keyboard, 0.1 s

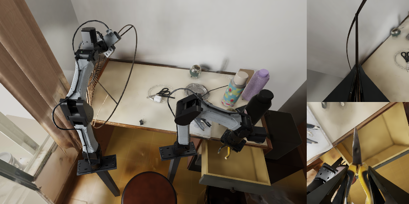R 396 855 399, 10 99 12, 75 0 -66, 45. L -210 533 848, 43 26 86, 62 61 -50, 6. Camera 969, 0 78 63, 100 0 0

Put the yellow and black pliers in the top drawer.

R> d13 f8 s5 i1 e1 l1 x45 L> x6
